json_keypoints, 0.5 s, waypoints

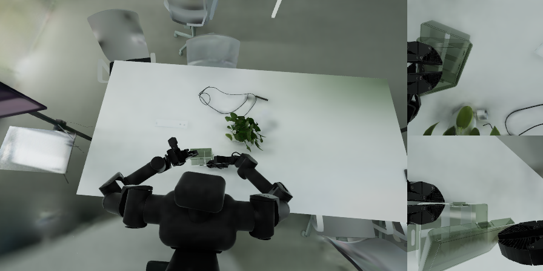R 267 -35 43, -8 70 -71, 99 12 0, 2. L 323 61 137, 31 -49 -82, 42 -70 58, 12. Camera 67 -8 1360, 31 2 -95, 7 -100 0
{"right": {"points": [276.7, -119.4, 127.8, 256.0, -36.5, 42.8, 277.9, -33.8, 42.9]}, "left": {"points": [286.6, 119.6, 234.9, 330.0, 50.0, 145.9, 316.7, 72.3, 127.6]}}

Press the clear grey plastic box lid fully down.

{"right": {"points": [278.4, -133.7, 141.9, 251.0, -51.6, 57.0, 285.5, -47.4, 57.1]}, "left": {"points": [274.4, 114.8, 226.8, 313.7, 49.8, 133.3, 304.8, 64.4, 121.8]}}
